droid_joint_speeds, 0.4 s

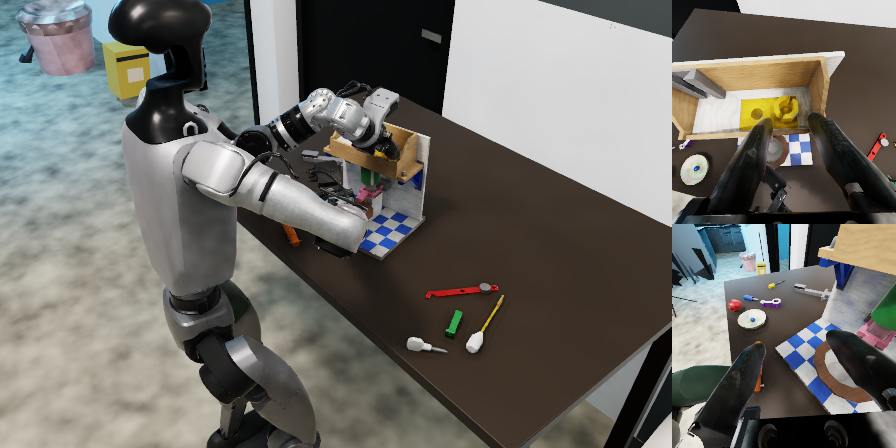R joints -50 -53 84 -5 50 -13 7, 269 5 91, 34 85 -40, 94 -31 13, 70. L joints -76 -30 15 33 -37 56 88, 379 -56 197, 67 19 -72, 28 -96 1, 38. Camera -293 -829 783, 47 65 -60, 81 -58 0

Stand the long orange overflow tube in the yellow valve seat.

[-0.15, -0.11, 0.03, -0.75, 0.41, 1.10, -0.30, 0.03, -0.02, -0.02, 0.03, 0.03, 0.07, -0.02, -0.03, 0.48]
